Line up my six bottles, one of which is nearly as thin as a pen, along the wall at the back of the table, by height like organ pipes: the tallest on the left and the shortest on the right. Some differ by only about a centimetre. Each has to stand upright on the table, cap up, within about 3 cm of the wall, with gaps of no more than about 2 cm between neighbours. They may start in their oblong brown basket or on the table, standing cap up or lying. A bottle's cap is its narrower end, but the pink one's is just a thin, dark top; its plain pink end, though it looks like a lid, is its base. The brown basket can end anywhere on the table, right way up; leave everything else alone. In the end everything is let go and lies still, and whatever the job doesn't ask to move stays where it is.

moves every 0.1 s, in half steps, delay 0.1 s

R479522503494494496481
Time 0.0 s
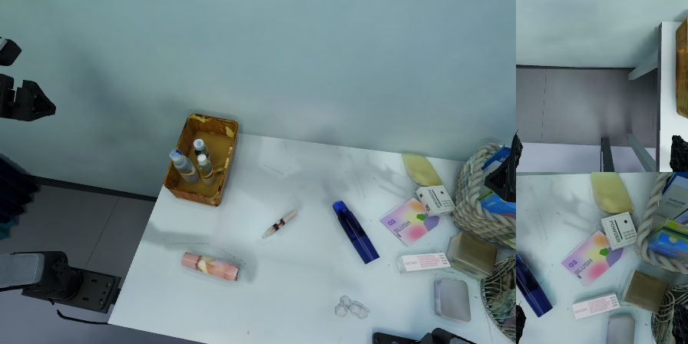C561 R605606301508588546599500483094 L387605344509588546599498485094

R461544505487486495481
R456550505487486495489
R455550503488486493500
R456550505489488490500
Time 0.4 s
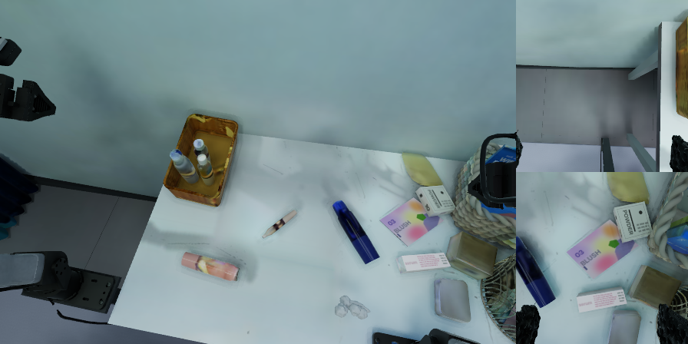C561 R599612302505592540600498492076 L387605344509588546599498485094

R450552506487486491500
R449556504487486491500
R450558506484486490500
R452562505482486491500
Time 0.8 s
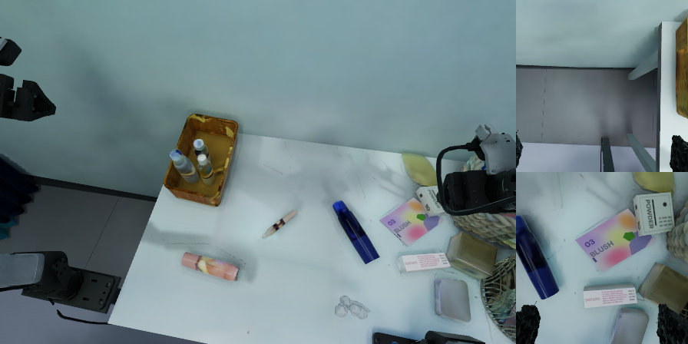C561 R590621302505595532600494503076 L387605344509588546599498485094

R451566508481486492500
R451570508481484493500
R450568506481484493500
R450570506480484496500
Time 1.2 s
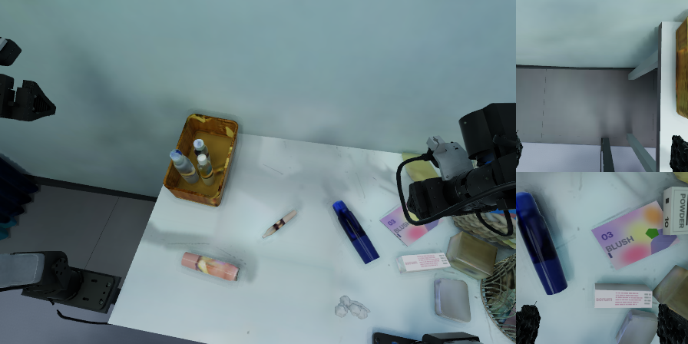C561 R581631303505597523598492515076 L387605344509588546599498485094

R447570505480484496500
R449570504481484498500
R447572501482484500500
R447572501483484501500
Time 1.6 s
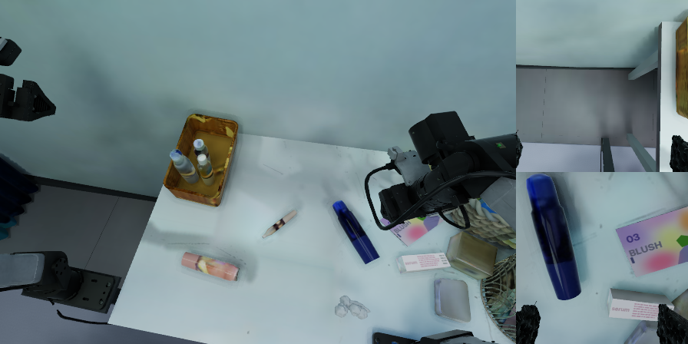C561 R573642304504599514596492526076 L387605344509588546599498485094

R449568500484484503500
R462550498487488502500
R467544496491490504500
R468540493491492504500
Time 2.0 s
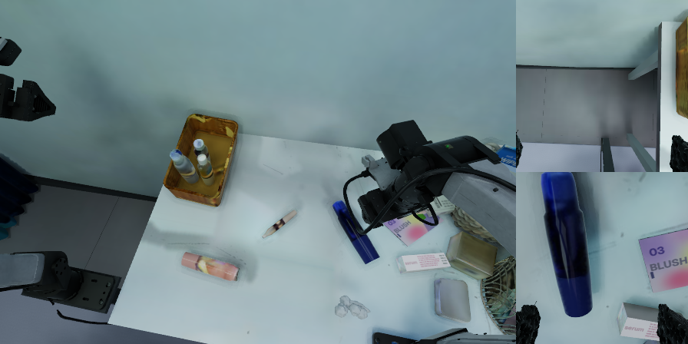C561 R567650306505600508594493534076 L387605344509588546599498485094

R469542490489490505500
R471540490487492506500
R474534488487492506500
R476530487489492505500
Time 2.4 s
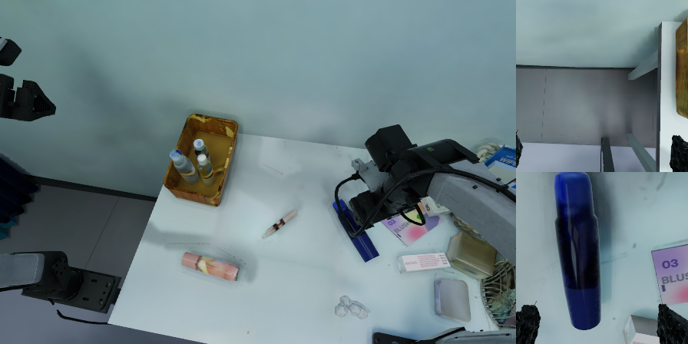C561 R563655307504600507593494537076 L387605344509588546599498485094

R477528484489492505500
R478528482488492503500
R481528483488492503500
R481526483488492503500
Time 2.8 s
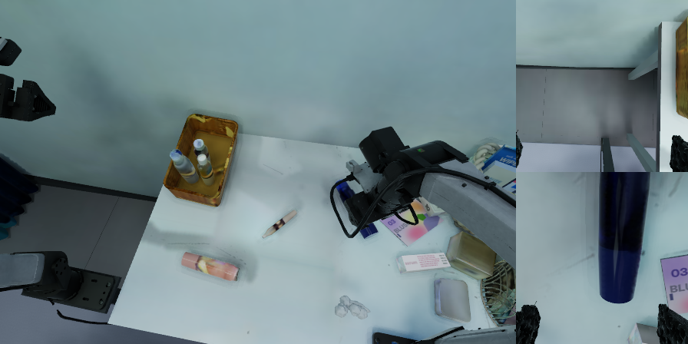C561 R561657308503600506592495539076 L387605344509588546599498485094

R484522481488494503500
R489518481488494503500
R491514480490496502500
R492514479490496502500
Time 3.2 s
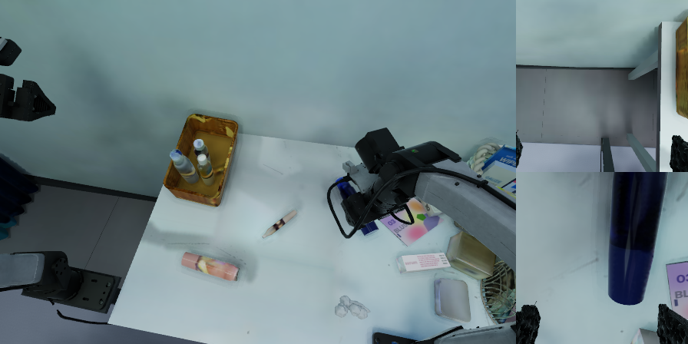C561 R560659308502600506592496540076 L387605344509588546599498485094

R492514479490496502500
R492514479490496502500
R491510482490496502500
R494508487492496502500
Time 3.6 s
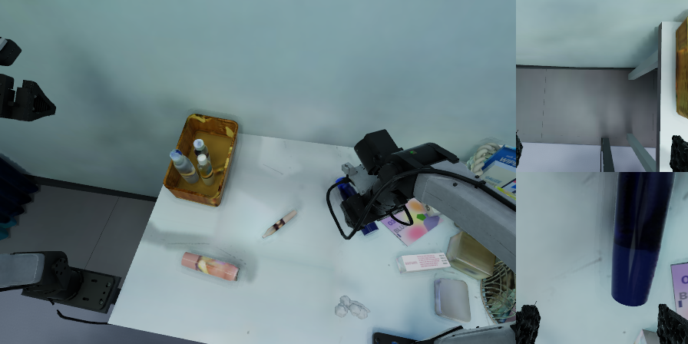C561 R560660307501600504591497540076 L387605344509588546599498485094

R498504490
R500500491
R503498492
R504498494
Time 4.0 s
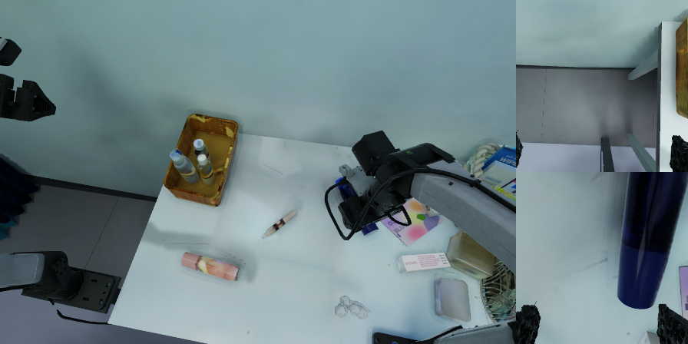C561 R559661306500600503591499542076 L387605344509588546599498485094

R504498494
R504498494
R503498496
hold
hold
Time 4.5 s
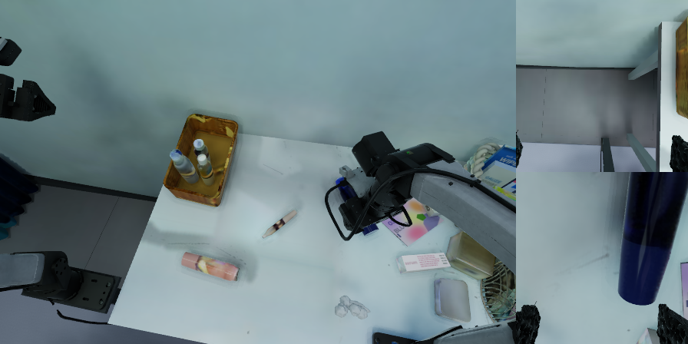C561 R559661306501600501591499542076 L387605344509588546599498485094

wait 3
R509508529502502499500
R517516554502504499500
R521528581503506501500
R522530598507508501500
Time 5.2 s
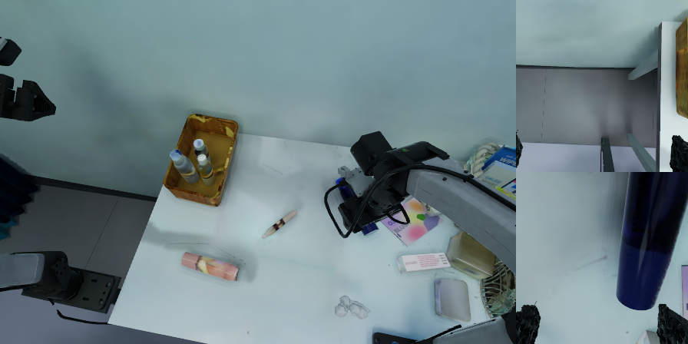C561 R560663307502600498591499542076 L387605344509588546599498485094

R518522593512506501500
R509528580514504502500
R506532564514504502500
R506536555514504502500
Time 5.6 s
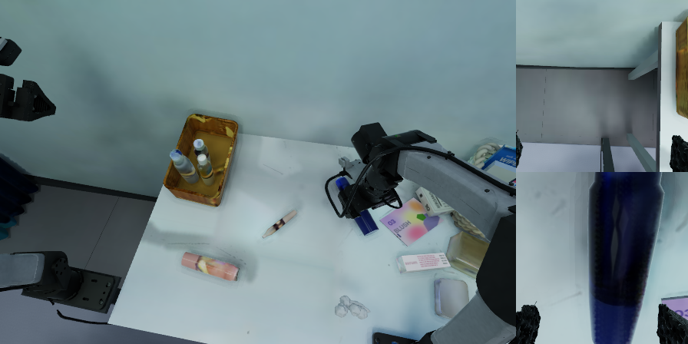C561 R562669316502600496592500539076 L387605344509588546599498485094

R506534550512506503500
R506530546512506503500
R506526537510504502500
R504524531510504502500
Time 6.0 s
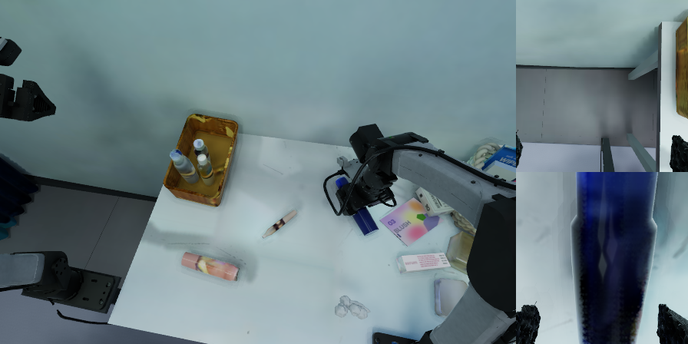C561 R563674320502600498592499538076 L387605344509588546599498485094

R504524527510504502500
R504526522507504501500
R507530519507504501500
R506530517505504502500
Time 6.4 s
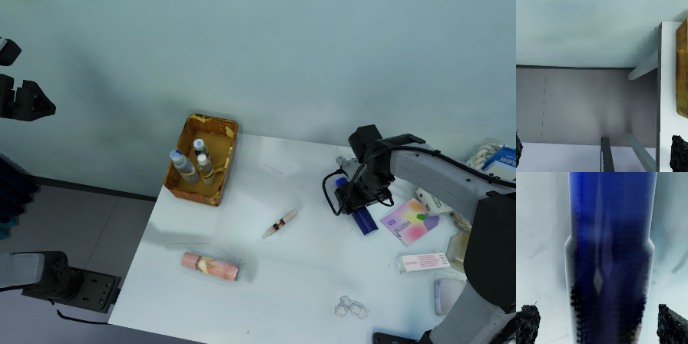C561 R563676321501600499592499538076 L387605344509588546599498485094

R507522514505504502500
R506516517505504502500
R505512515505504502500
R507512514505504502500
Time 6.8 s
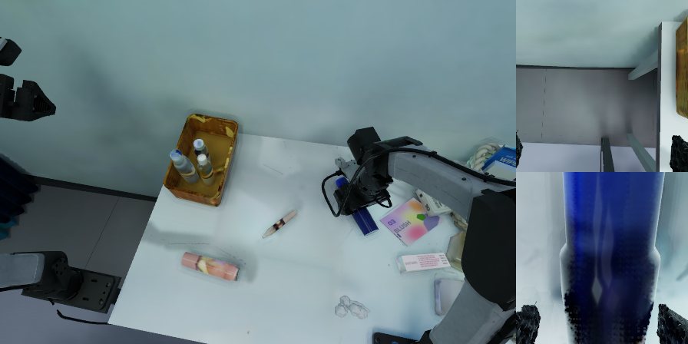C561 R563678321501600500592499538076 L387605344509588546599498485094

R507512514505504502500
R507512514504504500500
R505510511
R502508508
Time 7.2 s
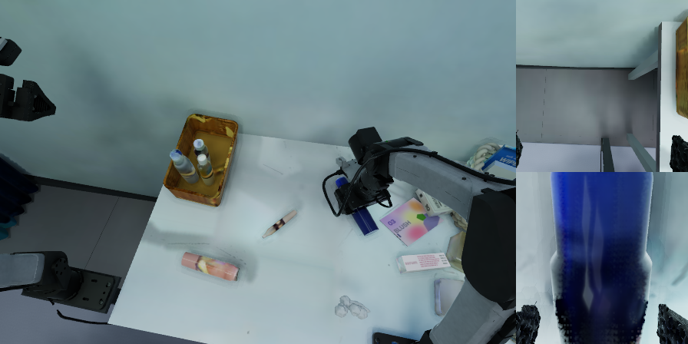C561 R563679322501600501593499537076 L387605344509588546599498485094

R500502504
hold
hold
hold
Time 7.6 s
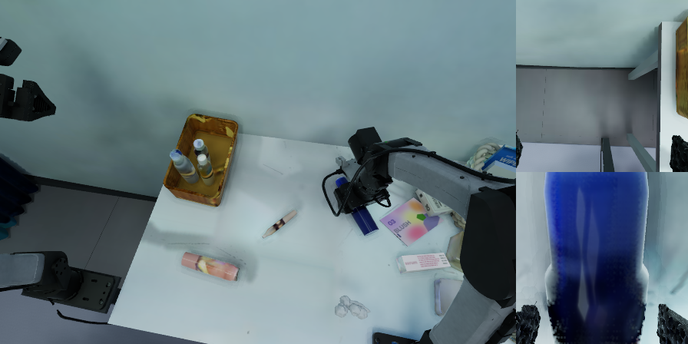C561 R563679323501600502593499537076 L387605344509588546599498485094

hold
R502500499500500500460
R502500499500500500460
R502500499500500500460
R500500500500500500460
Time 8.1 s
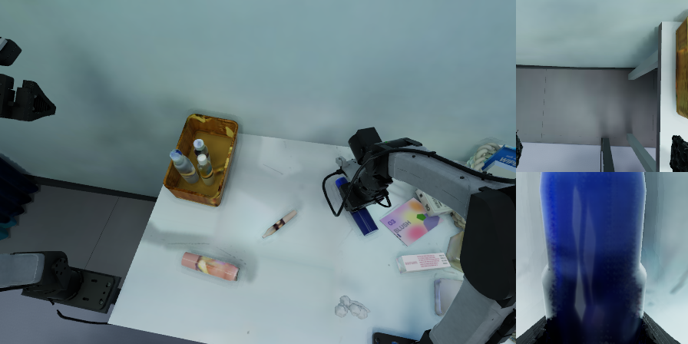C561 R563679323501600502593499537043 L387605344509588546599498485094

R500498500500500500460
R502500499500500500460
R499488498502500499490
R499478498504500500490
R492468502512500501490
R487458506519500502490
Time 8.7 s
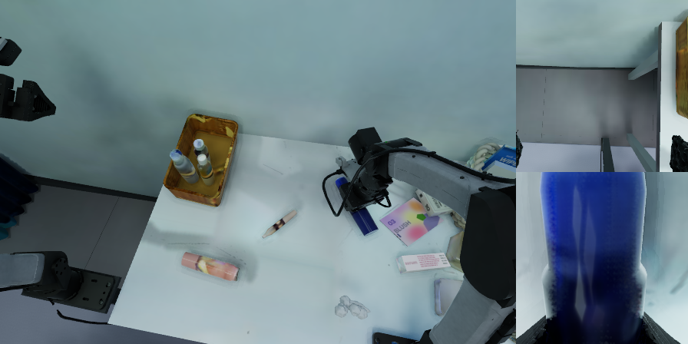C561 R563679323501600502593499537043 L387605344509588546599498485094

R471440518531498505490
R456422538545498507490
R456424543544498508490
R463436539536498505490
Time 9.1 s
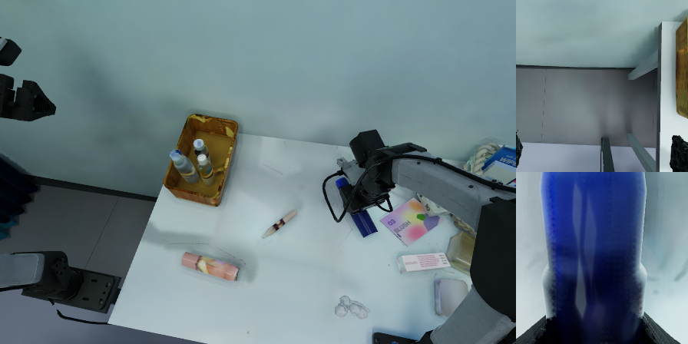C561 R561676322499600509593498537043 L387605344509588546599498485094

R481454531524500504490
R488464521516500501490
R489466519516500501490
R491464518513498500490
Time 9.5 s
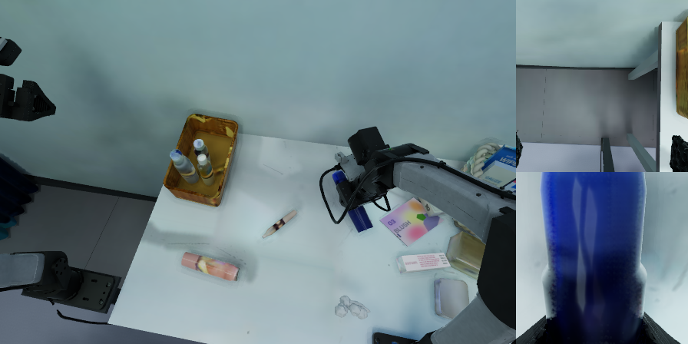C561 R559674325497599515593497536043 L387605344509588546599498485094

R490466516513498500490
R493472512512498501490
R494480512509500500490
R498492510
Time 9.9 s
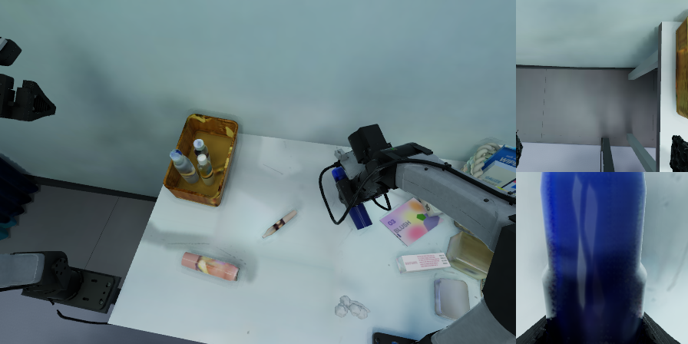C561 R558670326497598520593496537043 L387605344509588546599498485094

R500498504
hold
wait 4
R479478521512498506490
R458458538524498509490
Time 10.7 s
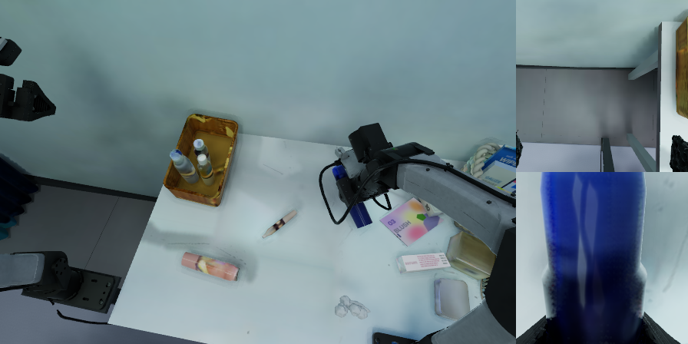C561 R558669326497598522593495536043 L387605344509588546599498485094

R438440556538500515490
R427426570551502518490
R426422577556504520490
R429430575556506520490
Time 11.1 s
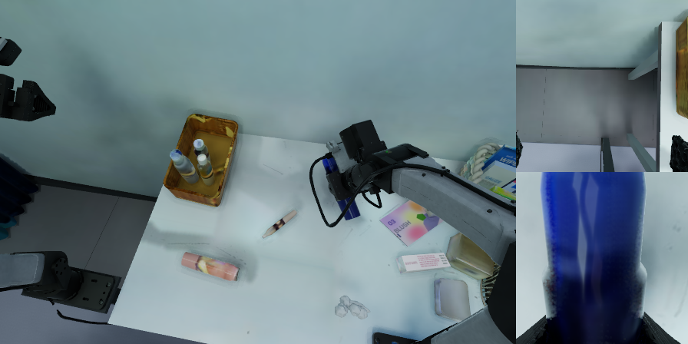C561 R549663332491593536593494537043 L387605344509588546599498485094

R451454556541506516490
R454464553541506516490
R452466554543506517490
R461472545537506513490
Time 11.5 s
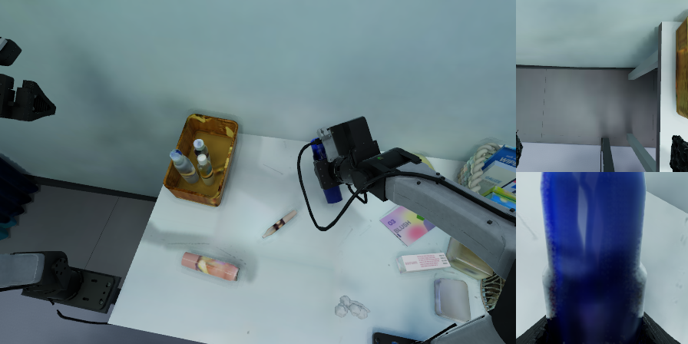C561 R539657340485583554594494535043 L387605344509588546599498485094

R450464553543504515490
R443462562548506517490
R452472554540506514490
R446482559540506514490
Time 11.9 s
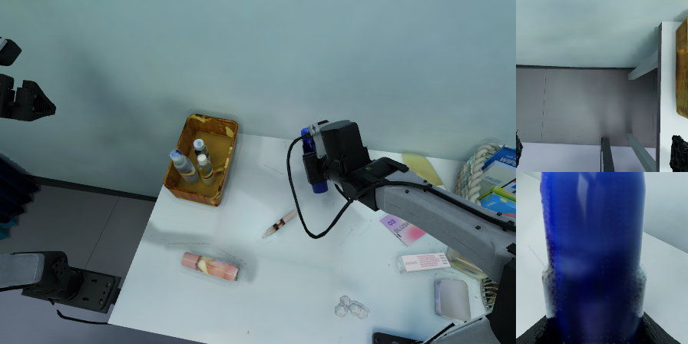C561 R531651346480570569594494533043 L387605344509588546599498485094

R442494565540508514490
R450508559535508512490
R443506562537506513490
R439494568543506515490
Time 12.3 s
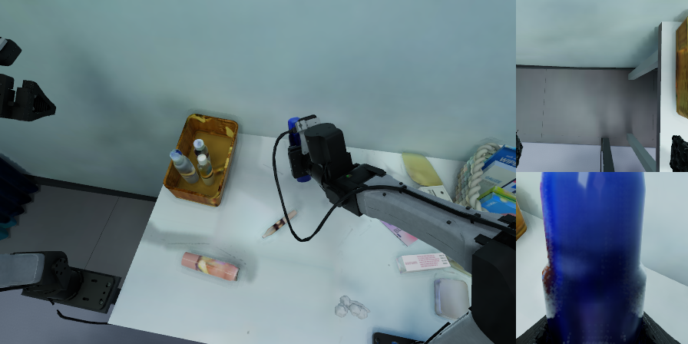C561 R522650352478557579595494531043 L387605344509588546599498485094

R440490570543508515490
R433486574543508517490
R428472581547506520490
R427462583550506521490
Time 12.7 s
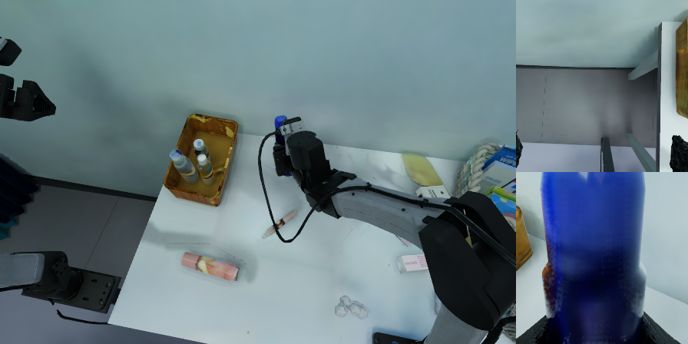C561 R513654359477545586595493529043 L387605344509588546599498485094

R428468581550506521490
R429476578549508519490
R433482574548506517490
R454484553539506512490
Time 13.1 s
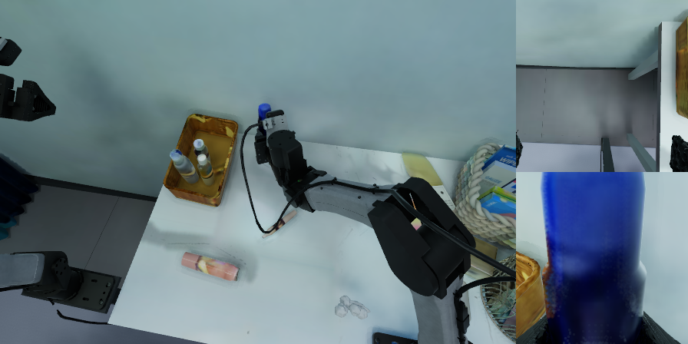C561 R501653370476527593596497526043 L387605344509588546599498485094

R466490545538506511490
R473490541538506511490
R471494542538504511490
R475504532533504509490
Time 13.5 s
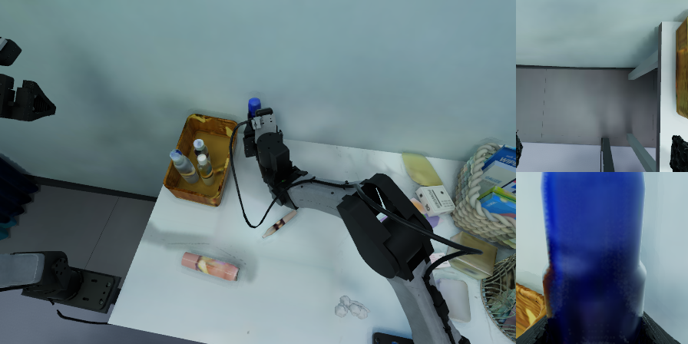C561 R495653377477512596597498524043 L387605344509588546599498485094

R483510521525502506490
R491508513520502504490
R498510510515502504490
R500512509512502503490
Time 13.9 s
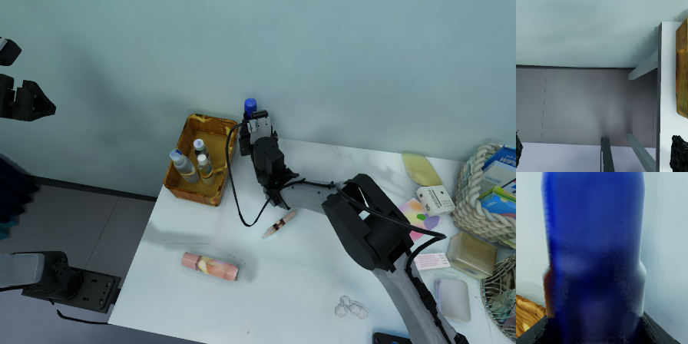C561 R492655380477505597597498523043 L387605344509588546599498485094

R500518509512500501490
R502524508510500502490
R502524508509500500490
R502518508509500500490
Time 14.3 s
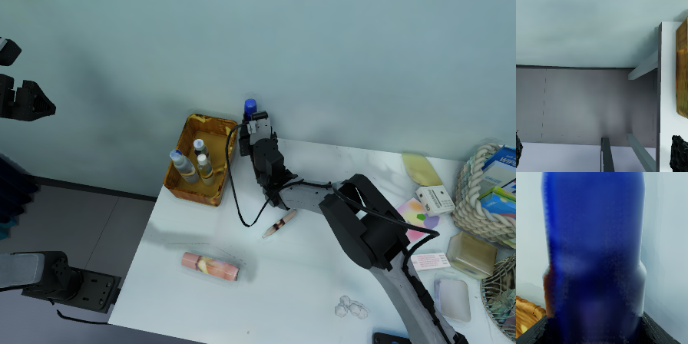C561 R492656380478503597597498522043 L387605344509588546599498485094

R502512508510500502490
R502508508510500502490
R501508506510500502490
R503510505509500500490
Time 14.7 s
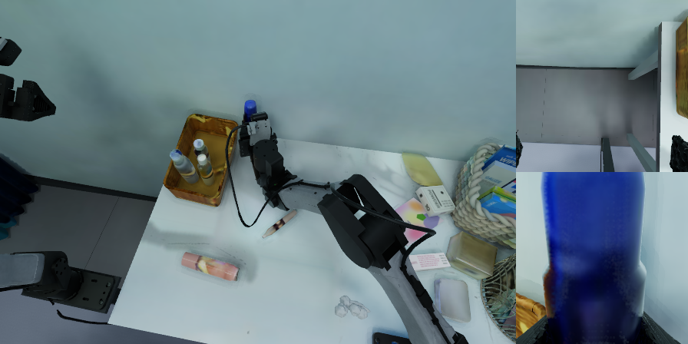C561 R492657380478503597597499522043 L387605344509588546599498485094

R503512505509500500490
R503512505507500501490
R504504505
R502492504
